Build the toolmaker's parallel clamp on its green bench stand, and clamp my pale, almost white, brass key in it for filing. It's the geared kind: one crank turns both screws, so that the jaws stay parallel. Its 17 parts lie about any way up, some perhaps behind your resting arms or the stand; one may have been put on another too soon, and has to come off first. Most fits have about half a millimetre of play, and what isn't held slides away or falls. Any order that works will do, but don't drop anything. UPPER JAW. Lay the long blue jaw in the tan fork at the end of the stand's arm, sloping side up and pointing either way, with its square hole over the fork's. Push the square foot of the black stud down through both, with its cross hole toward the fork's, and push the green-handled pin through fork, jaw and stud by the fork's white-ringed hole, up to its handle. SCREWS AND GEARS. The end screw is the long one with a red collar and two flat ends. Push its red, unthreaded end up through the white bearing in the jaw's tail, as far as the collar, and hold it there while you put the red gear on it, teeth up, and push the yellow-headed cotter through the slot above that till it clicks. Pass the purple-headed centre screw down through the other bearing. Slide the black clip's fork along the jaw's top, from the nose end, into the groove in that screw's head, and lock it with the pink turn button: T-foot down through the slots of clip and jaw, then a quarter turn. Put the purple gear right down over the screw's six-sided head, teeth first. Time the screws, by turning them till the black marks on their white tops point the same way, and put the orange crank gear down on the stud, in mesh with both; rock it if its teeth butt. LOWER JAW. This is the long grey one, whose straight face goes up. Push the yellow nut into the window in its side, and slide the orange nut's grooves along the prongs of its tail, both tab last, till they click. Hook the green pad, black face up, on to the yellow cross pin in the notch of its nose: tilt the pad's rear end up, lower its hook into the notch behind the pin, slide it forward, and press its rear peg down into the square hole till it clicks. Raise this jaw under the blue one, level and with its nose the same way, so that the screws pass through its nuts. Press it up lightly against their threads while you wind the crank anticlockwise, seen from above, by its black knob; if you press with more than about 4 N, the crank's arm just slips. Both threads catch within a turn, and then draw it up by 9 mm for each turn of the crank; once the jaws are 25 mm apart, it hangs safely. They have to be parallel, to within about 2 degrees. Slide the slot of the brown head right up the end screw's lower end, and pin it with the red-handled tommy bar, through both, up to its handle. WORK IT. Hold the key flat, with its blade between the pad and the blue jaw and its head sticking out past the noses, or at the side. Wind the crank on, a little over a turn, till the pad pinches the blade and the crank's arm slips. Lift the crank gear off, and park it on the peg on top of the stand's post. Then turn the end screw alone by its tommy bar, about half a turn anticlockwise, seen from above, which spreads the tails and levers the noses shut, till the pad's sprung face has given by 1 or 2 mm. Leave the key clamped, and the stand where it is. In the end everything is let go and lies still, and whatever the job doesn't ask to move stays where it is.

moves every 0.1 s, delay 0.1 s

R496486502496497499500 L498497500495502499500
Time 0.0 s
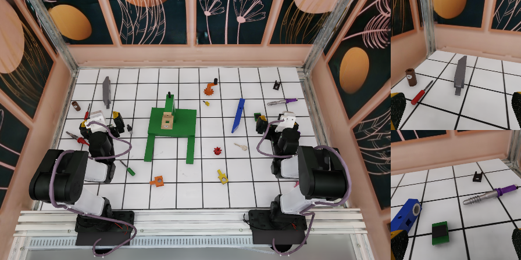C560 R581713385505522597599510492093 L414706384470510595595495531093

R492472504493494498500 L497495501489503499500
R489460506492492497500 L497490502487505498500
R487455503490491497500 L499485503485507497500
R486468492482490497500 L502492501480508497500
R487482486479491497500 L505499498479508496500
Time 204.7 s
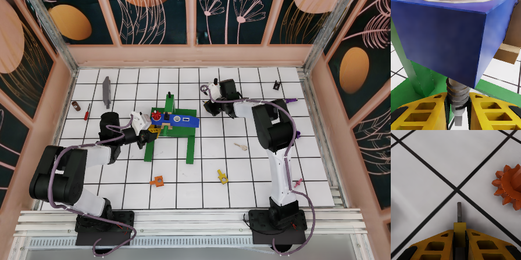C560 R516738419448568552571500570009 L473710373585527545547500412015

R501502498
R501487498 L500500500
R501472497
R502458496498501499491
R501446492499503499491
R498433493501504501491
R496425495504505502491
R493425491504506502491
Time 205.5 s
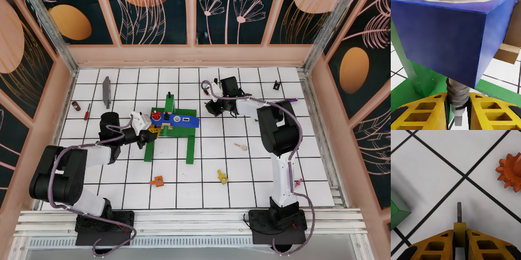C560 R518731413451574546572504570009 L473710373585527545547500412015

R492430488504507502491
R492433486503508501491
R493435484503508501491
R493437482503508501491
R493437482504508501491
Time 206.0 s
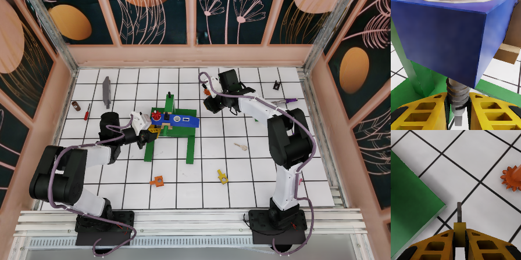C560 R515714404452575545574507567009 L473710373585527545547500412015

R492437480504508501491
R491437479505508502491
R491436479505508502491
R490436479506508502491
R489436479506508502491
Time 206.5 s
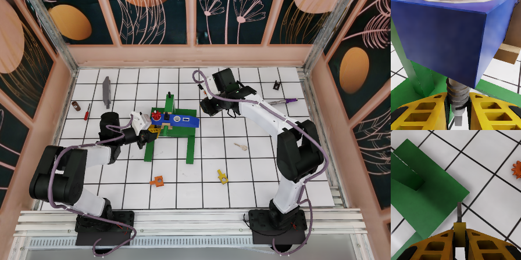C560 R511702393454577544576508565009 L473710373585527545547500412015

R489437478507508503491
R488439476507508503491
R488440475507508503491
R487441475507508503491
R484444475508509503491
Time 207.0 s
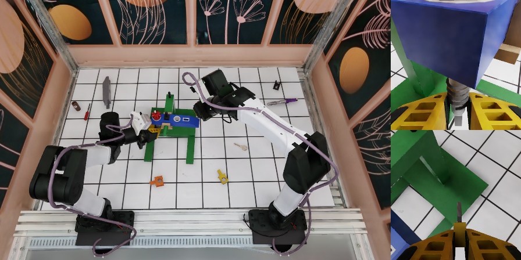C560 R505690380456579544577507564009 L473710373585527545547500412015

R483447475508510504491
R483449475508510504491
R480453476509511504491
R478456478509512505491
R476459480510513505491
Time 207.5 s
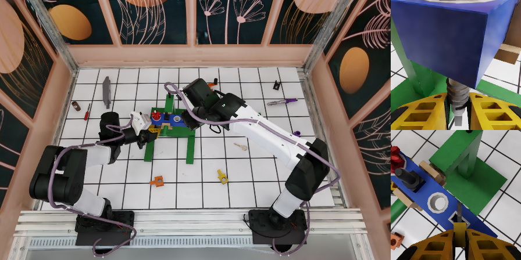C560 R495683366459579545578505563009 L473710373585527545547500412015

R477466486509514505491
R477474492509515505491
R477484496508515504491
R477489496508514504491
R483484501508512504491
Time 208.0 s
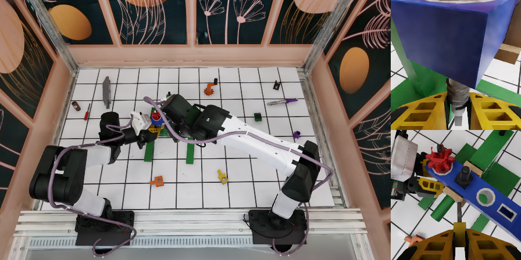C560 R484681356463578551582502557009 L473710373585527545547500412015

R485481509508511506491
R485478517509510506491
R485479518508509506491
R484481516508508506491
R485480514508507506491
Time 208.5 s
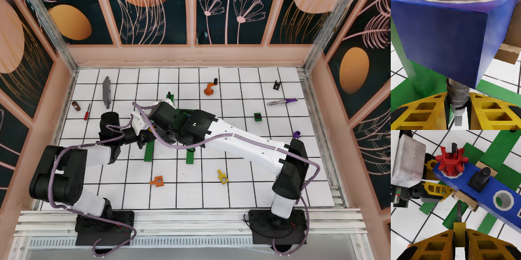C560 R479684356467578554585500553009 L473710373585527545547500412015

R486479513508507507491
R485477513508506507491
R484477513508506508491
R483477513508506508491
R484477512508506508491
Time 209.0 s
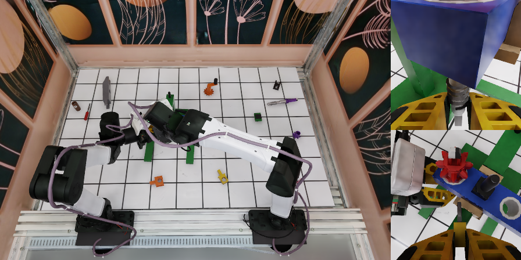C560 R477686357469578555586498551009 L473710373585527545547500412015

R486475511508506508491
R488473510508505508491
R489473510508505508491
R489473510508505508491
R490474510508505508491
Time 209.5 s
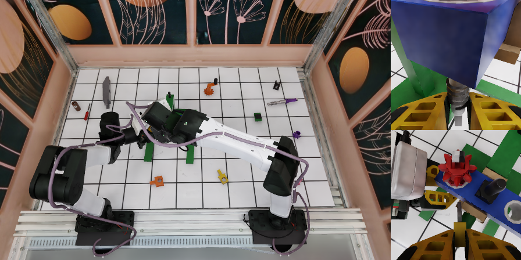C560 R475686358469577555586499550009 L473710373585527545547500412015

R491477509507504507491
R494485507505503505491
R496491505503502503491
R497496502
hold
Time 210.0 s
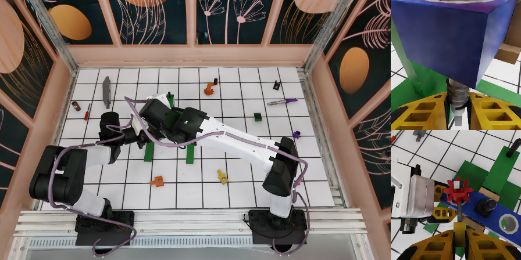C560 R474680360467572561588501547009 L473710373585527545547500412015

hold
hold
hold
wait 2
R501501502501500501491
R501501505502501503491
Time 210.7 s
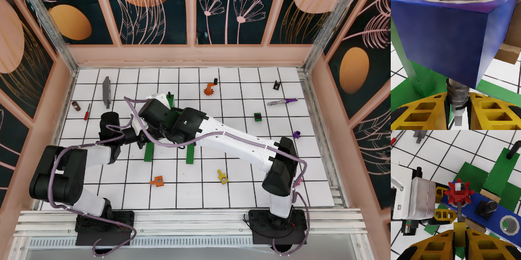C560 R473680361467571562589501546009 L473710373585527545547500412015

R501502505503501503491
R504505505503501503491
R507504504503501502491
R508500503
R509496502
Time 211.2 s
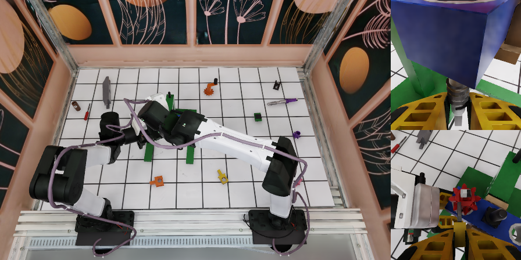C560 R471682362464568564589503546009 L473710373585528545547500412015

R511496500
R511496500
R511496500
R510496500
R507496500
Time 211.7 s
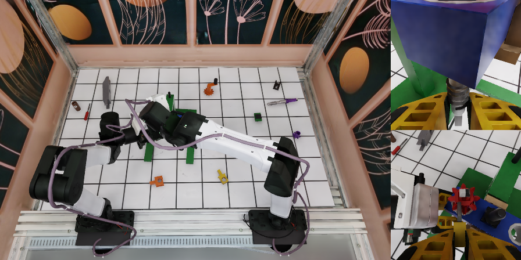C560 R472681362464567564589504546009 L473710373585528545547500412015

R504498501
R503500501
R502502501
R502501501
hold
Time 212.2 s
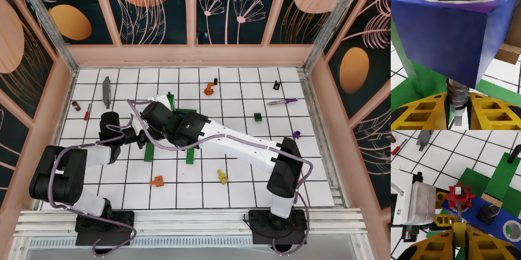C560 R473681361464567565589503546009 L473710373585528545547500412015

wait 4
R499500501
R498500501
R498500502
R497500503
R497500503
R496501503
R495502503
R494502503
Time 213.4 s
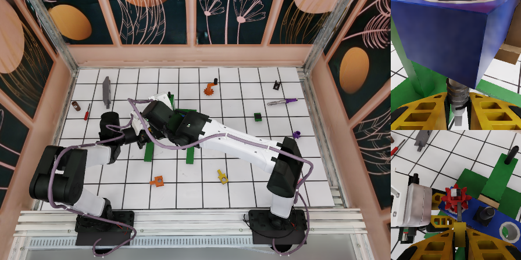C560 R473681362465567565589503546009 L473710373585528545547500412015

R494503503
R494504503
R493504503
R493505503
R493505503
R493505504
R492506504
R492506504
R491506503
R492506503
R492506503
R491506503
R492506502
R493506502
R494502501
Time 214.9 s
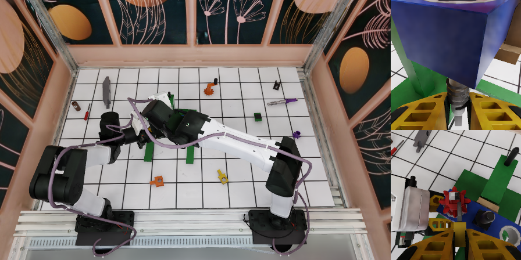C560 R473681363465567565589502545009 L473710373585528545547499412015

R495501500
R495501501
R495501500
R495501500
R497500500
R498500501
R499499500499498500491
R500499500
hold
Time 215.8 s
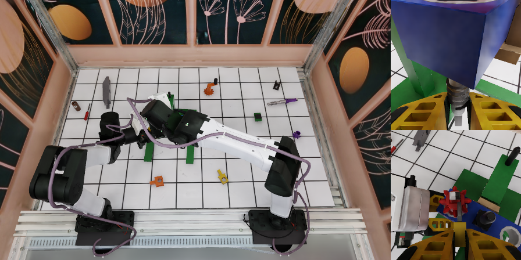C560 R473682364465567565589502546009 L473710373585528545547499412015

R499499500
R497499499
R496499498
R496499498
R495499498
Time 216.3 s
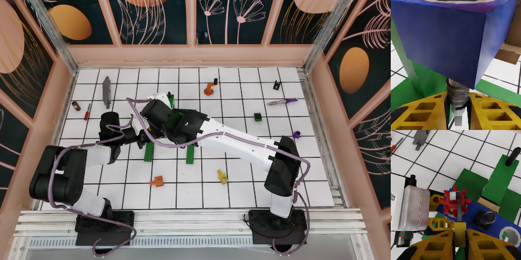C560 R473682364465568565589501546009 L473710373585528545547499412015

R495500498
R494500498
R494500498
R493500498
R493500497
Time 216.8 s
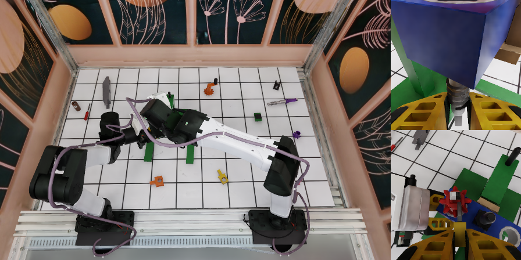C560 R473682364466568565589501546009 L473710373585528545547499412015

R492500497
R492500497
R491500498
R492500498
R492500499
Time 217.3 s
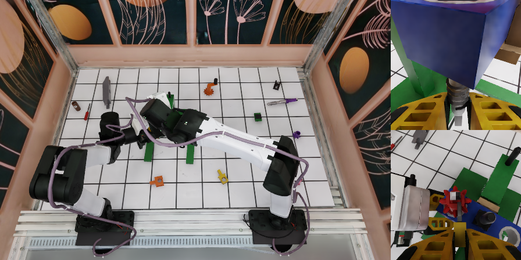C560 R473682364466569564589500546009 L473710373585528545547499412015

R492500499
R492500498500499503491
R492500498500499503491
R492500498500499503491
R492500498
R492500498500499503491
R495501498500499502491
R497501498500499501491
R499501497
R501501495
R502501493
R503501491500498502491
R504500490
R504498488500498502491
R503496488
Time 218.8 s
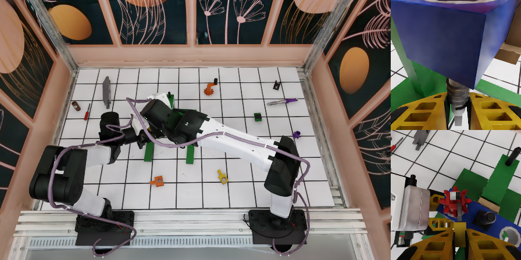C560 R473682364465568565589501546009 L473710373585528545547499412015

R502494488
R502495490
R502495494
R502495494
R502495494
R501495493
R502495493
R502495494
R502495494
R502496494
R503496495
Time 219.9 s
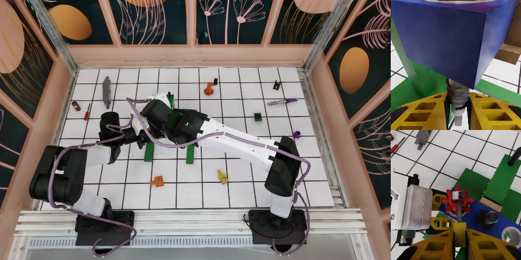C560 R472681363464568564588502547009 L473710373585528545547499412015

R503497497
R503500498
R503503499
R503505499
R503505500
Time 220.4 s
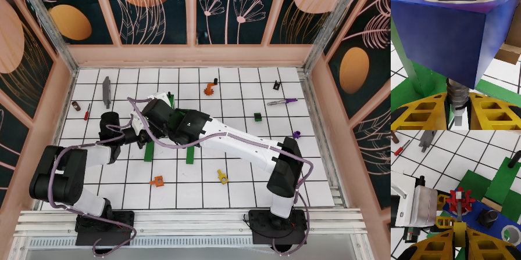C560 R472679362462567564588504548009 L473710373585528545547499412015

R503504500
R502502501
R502501501
R502501501
R502501501
R502501501
R502501501
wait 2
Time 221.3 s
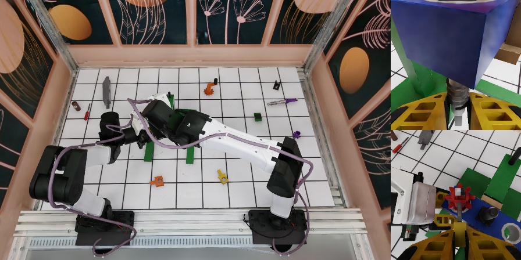C560 R473680362463568563588503548009 L473710373585528545547499412015

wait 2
R500500502
R498500502500502500491
R496500502501501501491
R494499501
R494500502
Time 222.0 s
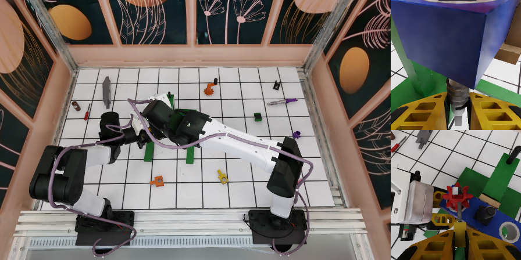C560 R473681362464568564588502548009 L473710373585528545547499412015

R494501504
R494502504
R493502504
R493503505
R493504505
R493504505
R493505506
R492505506
R492505506
R492505507
R492505507
R492505507
R491505505
R493505504
R495503503
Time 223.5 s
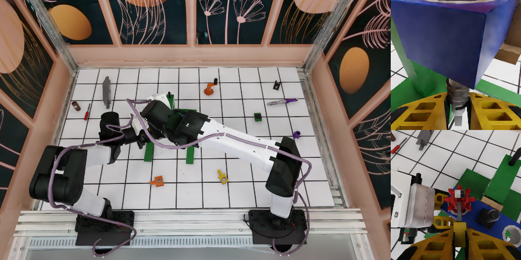C560 R472681363463567564588502548009 L473710373585528545547499412015

R497501502
R498501502
R498501502
R498501502
R498501501
R498501501
R498501501
R498501501
R498500499
R498499497499501500491
R499499499
R500499501
hold
R500500501
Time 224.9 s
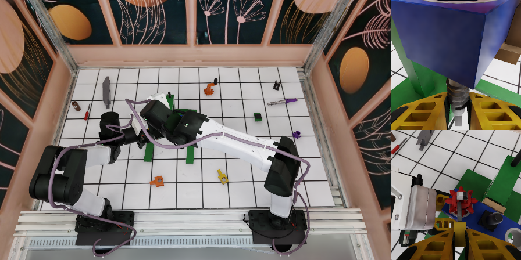C560 R472682363463567564588502548009 L473710373585528545547499412015

R501500502
R501500502
R501500502
R501500503
R502500503
R502501503
R502501504
R502501504
R502501505
R503501505
R503501505
R503501505
R502501505
R503501505
R503501505
R503501505
R502501505
R503501505
R502501501
R501501498
R502501497
R503501495
R504501493
R505501491
R506500491499502500491
R507498492
R509497494
R511495496
R509496498
R507497498
R507496497
R507497497
R507496497
R507496498
R507496497
R507496497
R507497498
R507497497
R507497498
R507497498
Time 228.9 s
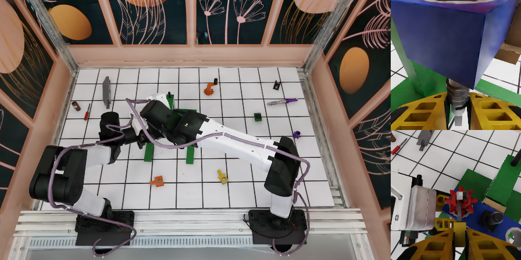C560 R472682363463567564588503547009 L473710373585528545547499412015

R507497498
R506497498
R505497498
R503497498
R501497499
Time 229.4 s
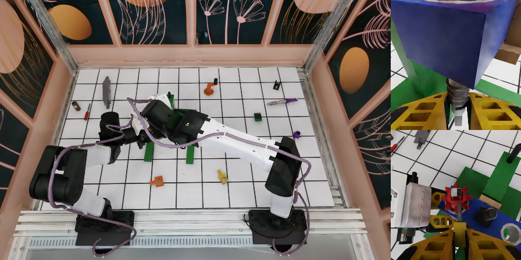C560 R473682363465568564589502546009 L473710373585528545547499412015

R500497499
R499498500
hold
hold
hold
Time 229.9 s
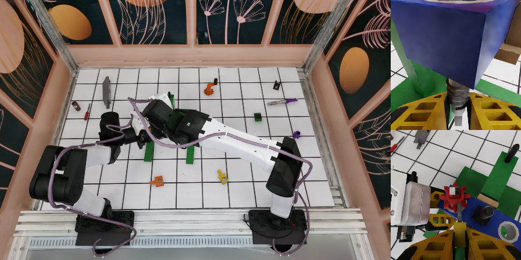C560 R474681362465568564589502546009 L473710373585528545547499412015

hold
R497500499
R496499497
R495499498
R494499498
R494499498
R494499497
R494499497
R494499497
R494499498
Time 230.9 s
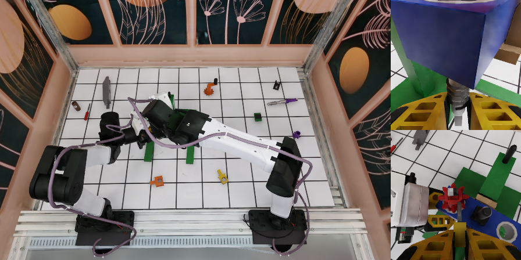C560 R474681362465568565589502545009 L473710373585528545547499412015

R495499499
R497501500
R498505500
R499507500
R499507500
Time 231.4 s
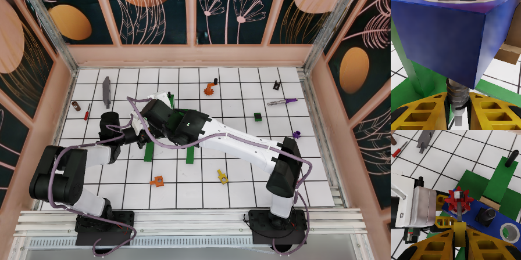C560 R473679362464567565589503546009 L473710373585528545547499412015

R500506500
R500504500
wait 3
R501501502
R501501504
R501501504
R501501505
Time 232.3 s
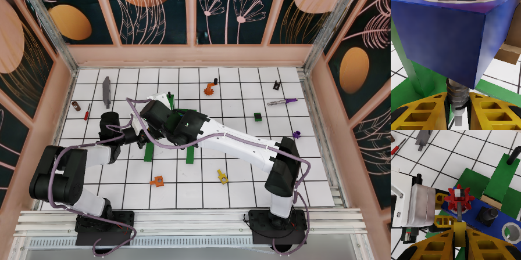C560 R472680362465568565589503546009 L473710373585528545547499412015

R501500505
R500500506
R500501506
R500501506
R500500505
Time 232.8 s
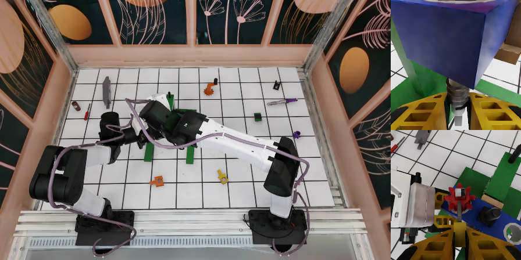C560 R472681362465568564589502546009 L473710373585528545547499412015

R500500505
R499501505
R499501506
R499501506
R499501506
R498501507
R498501507
R498501507
R498501507
R498501507
R498501505
R499501502
R499502502
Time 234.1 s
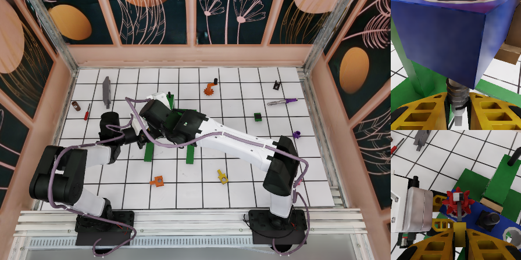C560 R472682363465568565589502546009 L473710373585528545547499412015

R499501502
hold
R501502498
R501502498
R501502498
R501502498
R501502498
R501502498
R501502498
R501502498
R501502498
R501502498
R501501498
R501501498
R501501498
R501501498
R501502498
R501502499
R502502499
R500498503501500501491
R498494507503501502491
R496490511504501504491
R494487515506502506491
R493487517506502506491
